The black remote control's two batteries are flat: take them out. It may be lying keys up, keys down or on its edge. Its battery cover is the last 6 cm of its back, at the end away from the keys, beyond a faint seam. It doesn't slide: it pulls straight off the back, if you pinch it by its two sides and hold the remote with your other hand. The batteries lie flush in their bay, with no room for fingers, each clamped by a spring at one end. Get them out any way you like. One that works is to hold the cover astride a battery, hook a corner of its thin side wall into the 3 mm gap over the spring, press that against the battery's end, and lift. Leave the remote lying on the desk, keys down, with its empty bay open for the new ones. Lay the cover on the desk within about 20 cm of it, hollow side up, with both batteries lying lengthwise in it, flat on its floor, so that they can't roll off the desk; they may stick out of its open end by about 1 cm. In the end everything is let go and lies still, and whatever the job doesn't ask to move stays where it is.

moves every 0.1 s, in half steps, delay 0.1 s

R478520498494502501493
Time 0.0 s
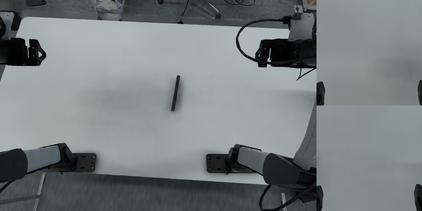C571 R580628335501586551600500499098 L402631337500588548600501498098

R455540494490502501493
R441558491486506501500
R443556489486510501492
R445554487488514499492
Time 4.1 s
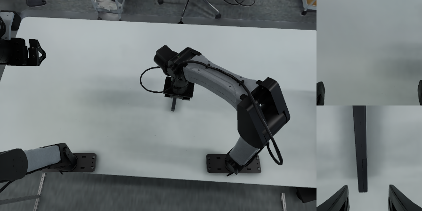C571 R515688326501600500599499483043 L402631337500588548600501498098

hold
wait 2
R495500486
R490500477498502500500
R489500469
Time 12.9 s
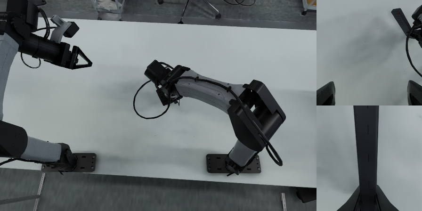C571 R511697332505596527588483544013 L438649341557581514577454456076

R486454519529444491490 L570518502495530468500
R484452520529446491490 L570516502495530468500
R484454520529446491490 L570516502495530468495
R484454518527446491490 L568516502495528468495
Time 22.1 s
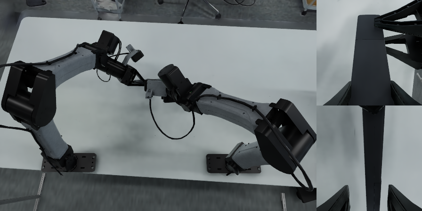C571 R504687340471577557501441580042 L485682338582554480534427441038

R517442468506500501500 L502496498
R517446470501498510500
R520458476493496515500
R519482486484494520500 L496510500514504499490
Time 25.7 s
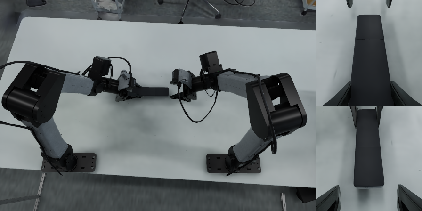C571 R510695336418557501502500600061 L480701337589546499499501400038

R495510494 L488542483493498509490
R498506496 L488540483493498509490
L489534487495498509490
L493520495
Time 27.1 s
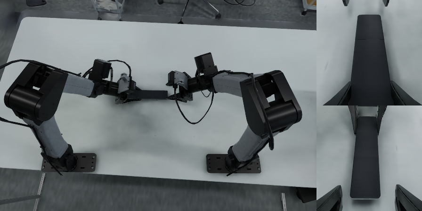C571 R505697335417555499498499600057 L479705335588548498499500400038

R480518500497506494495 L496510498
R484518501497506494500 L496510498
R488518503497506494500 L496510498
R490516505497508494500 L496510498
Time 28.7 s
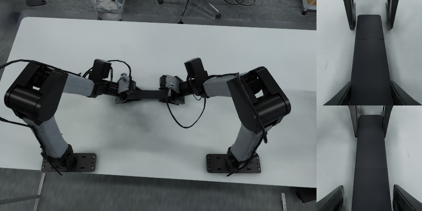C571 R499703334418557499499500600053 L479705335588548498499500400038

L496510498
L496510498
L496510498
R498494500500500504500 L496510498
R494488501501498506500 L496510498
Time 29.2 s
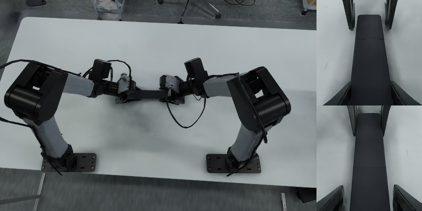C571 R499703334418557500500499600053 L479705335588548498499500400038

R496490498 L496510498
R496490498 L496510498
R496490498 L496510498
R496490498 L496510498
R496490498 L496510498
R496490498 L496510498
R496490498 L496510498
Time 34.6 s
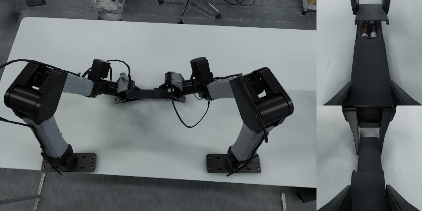C571 R499696335409541500500499600037 L478705336588548499499500400038

R531474485485534473490 L531480485498490500490
R558482481481540468490 L556474473498484502490
R577500481479544466490 L575474463494478503490
R583510484483544465490 L579476467494476503490
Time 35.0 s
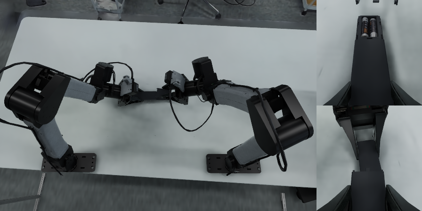C571 R503689331416553509513503599037 L483705332587549503503501400038

R585518484483546465490 L576478473494472501490
R591522486483548465490 L576478475494470501490
R591520486483548465490 L576478475494470501490
R593520485483548463490 L576480475496468498490
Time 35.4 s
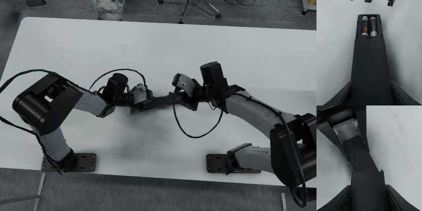C571 R514688326429568519532507595037 L495705326585551512514501401038

R593522483483548463490 L576480475496468498490
R593520485485548465490 L576482475496470498490
R595520483485548465490 L580482477496470496490
R595520481483548465490 L584482478498472496490
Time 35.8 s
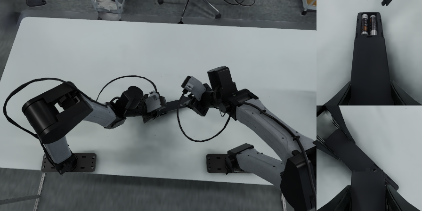C571 R526688322447580526551506586037 L506705320581554523527501404038

R569520490488538475490 L561482488497478494490
R560516495490538475490 L550486493497480494490
R557514491487540471490 L549490491498482496490
R553512491485544467490 L549494487498488496490
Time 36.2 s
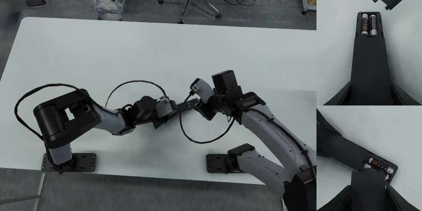C571 R536690318464589528566503575037 L515705317578554532537501407038

R540506500489546465490 L539496486498492496490
R527502508491548465490 L525500492
R521506508491550465490 L519504490
R521508508491552465490 L515508491
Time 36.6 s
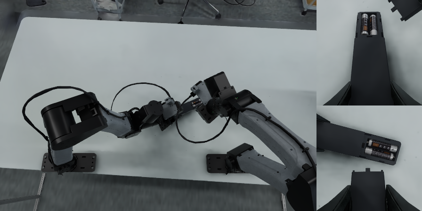C571 R540691315484596524577497564037 L519705317576553537543501410038

R519506508493554465490 L513512489
R517504512498542474490 L507520485496506502490
R513500515503530484490 L502526482495506507490
R511498515503520492490 L498530480493506509490
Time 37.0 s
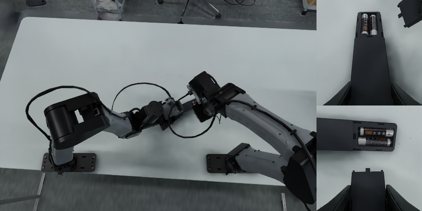C571 R542692314503598520586488549037 L520705317577551538544501410038

R507498511501512494490 L498534480493506509490
R507502509501508494490 L494538478491506511490
R507502507499506494490 L492542477491506513490
R505502506500504496490 L490544477491506513490
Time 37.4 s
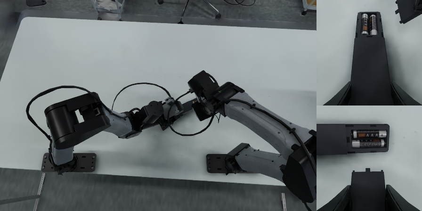C571 R542692315506598521589485544037 L520705317577551538544501410038

R502500504 L490544477491506513490
L490544475491506513490
L490544477491506513490
L490544477491506513490
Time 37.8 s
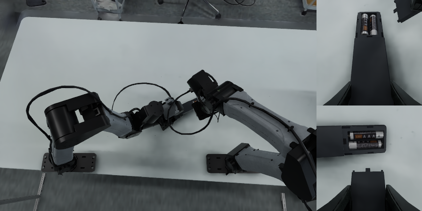C571 R542692316507597521589484543037 L520705317577551538544501410038

L490544477491506513490
L490544477491506513490
L490544477491506513490
L490544477491506513490
R493502513 L490544477491506513490
R486502525 L490544477491506513490
R483504530 L490544477491506513490
R483504530 L490544477491506513490
R486502527 L490544477491506513490
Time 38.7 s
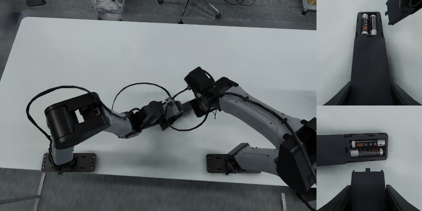C571 R541693319508598520589484543037 L520705317577551538544501410038

R492500519 L490544477491506513490
R493500517 L490544477491506513490
R492502517 L490544477491506513490
R492502521 L490544477491506513490
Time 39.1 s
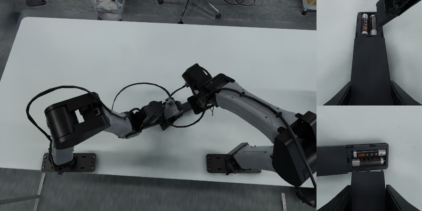C571 R539693321508598520589484543037 L520705317577551538544501410038

R492502521 L490544475491506513490
R492502519 L490544477491506513490
R493500513 L490544477491506513490
R497500508 L490544477491506513490
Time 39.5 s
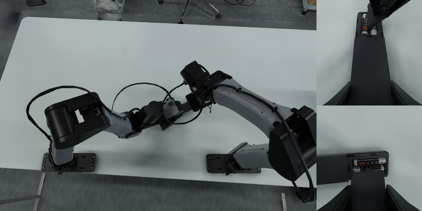C571 R538693324508598520589484543037 L520705317577551538544501410038

R499500506 L490544477491506513490
R499500506 L490544477491506513490
R499500506 L490544477491506513490
R499500506 L490544477491506513490
R498500504 L490544477491506513490
L490544477491506513490
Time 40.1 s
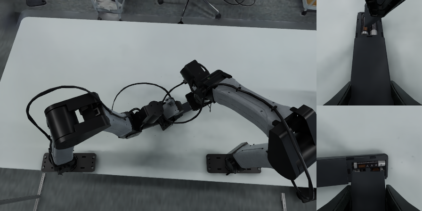C571 R538693324508598521589484543037 L520705317577551538544501410038

L490544477491506513490
L490544477491506513490
L490544477491506513490
R498504502500500500490 L490544477491506513490
R501506506502502498490 L490544477491506513490
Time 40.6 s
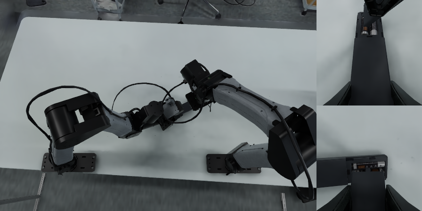C571 R538693325508597521589484543037 L520705317577551538544501410038

R501508506 L490544477491506513490
R502508502500502496490 L490544477491506513490
R504508502 L490544475491506513490
R502508502 L490544477491506513490
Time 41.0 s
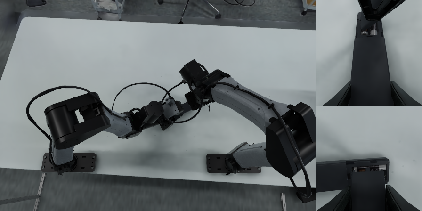C571 R537695325508598520589484543037 L520705317577551538544501410038

R502508502500502496490 L490544477491506513490
R504508500 L490544477491506513490
R504508500498502496490 L490544477491506513490
R502506500 L490544477491506513490
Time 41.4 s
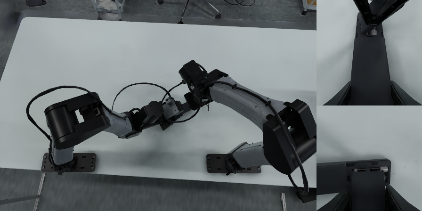C571 R537696326509598519588483544037 L520705317577551538544501410038

R502504500 L490544475491506513490
R502502500 L490544477491506513490
L490544477491506513490
L490544477491506513490
L490544477491506513490
L490544475491506513490
L490544477491506513490
L490544477491506513490
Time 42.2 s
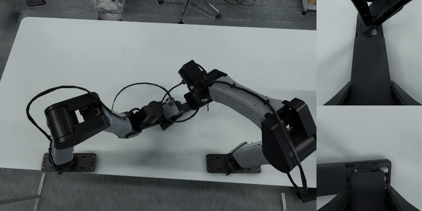C571 R537697326509598519589483543037 L520705317577551538544501410038

L490544477491506513490
L490544477491506513490
R514500505503502492490 L490544477491506513490
R529498511507504485490 L490544477491506513490
R541494514510506479490 L490544477491506513490
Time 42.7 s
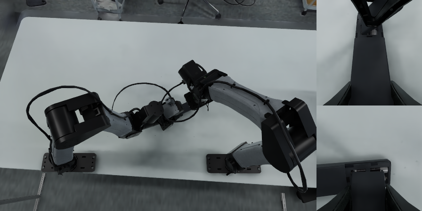C571 R537697326510598519589483543037 L520705317577551538544501410038

R554492519512508473490 L488544475491506513490
R552492517512508475490 L488544475489506515490
R560490521513510471490 L485544473489506515490
R568488524515510466490 L485544473491506513490
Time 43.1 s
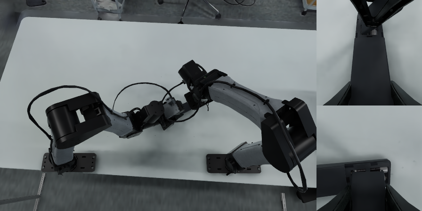C571 R538696326511597520589481542037 L520705318577551538544501410038

R573486525517512464490 L483544473491506513490
R571484528519512466490 L483544471491506513490
R569482528519512468490 L483542471491506513490
R567480528519512468490 L483542471491506513490
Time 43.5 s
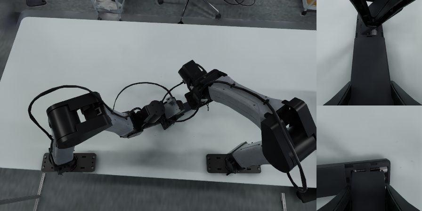C571 R538696326512597520589480542037 L521705318577551538544501410038

R567476528521512470490 L483542471491506513490
R567472530523512470490 L483540471491506513490
R567470530523512470490 L483542471491506513490
R567468530523512470490 L483540471491506513490
R569464530526512472490 L483540473491506513490
R567462530526512472490 L483542471491506513490
R569460528526512472490 L483540471491506513490
R569464528524512472490 L483540471491506513490
R567468530524512472490 L483540471491506513490
R567470528523512470490 L483542471491506513490
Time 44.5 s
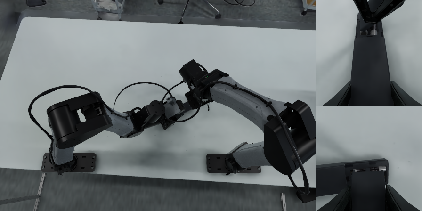C571 R538695327511597522589480541037 L521705318577551539544501410038

R567470528521512470490 L483542471491508513490
R569470528521512470490 L483542471491508513490
R567470528521512470490 L483542471491508513490
R567470528521512470490 L483540471489506513490
R567470528521512470490 L483542471489506513490
R567468530524512472490 L483540471491506513490
R565464530526512474490 L483540471491508513490
R567464530526512472490 L483542471491508513490
R567468528524512472490 L483540471491508513490
R560476521518512474490 L483542471489508513490
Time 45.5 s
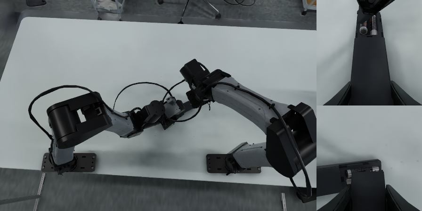C571 R542693329516595527589474538037 L521705318577551539545501410038

R528484503507504487490 L483540471489508513490
R518488498503502494490 L483540471489508513490
R512490497 L483540471491506513490
R506492497 L483540471491506513490
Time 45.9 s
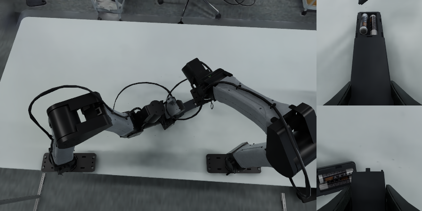C571 R546691331525592532587465534037 L521705318577551539545501410038

R504496496 L483540471491508513490
R502502496 L483540471491508513490
R502502496 L483540471491508513490
R502504496 L483540471489508513490
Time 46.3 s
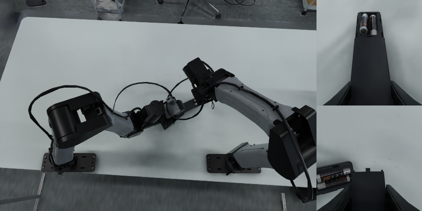C571 R547690331525591533587464533037 L521705318577551539545501410038

R502504496 L483540471489508513490
R500504496 L483540471491508513490
R500504496 L483542471491506513490
R500504496 L483540471491506513490
R500504498 L483542471489508513490
L483542471491508513490
L483540469491508513490
L483540471491508513490
R500498498 L483542471489508513490
R500496498 L483540471489508513490
R493496495493498515490 L483540471489508513490
R489498493486494527490 L483540471491506513490
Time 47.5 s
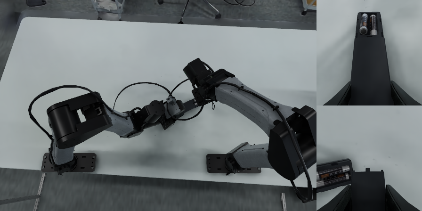C571 R547690331525592531587464533037 L521705318577551539545501410038

R485500489481492538490 L483540471491506513490
R476502484478488542490 L483540471491508513490
R472504480476484546490 L483540471491508513490
R468504481476482548490 L483542471491508513490
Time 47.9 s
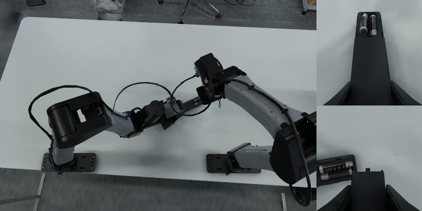C571 R548690329511597523592481535037 L521705318577551539545501410038

R466502481477482550490 L483540471489508513490
R464500479477482550490 L483542471489508513490
R464504483482484542490 L483540471489508513490
R467508491487484533490 L483540471491506513490
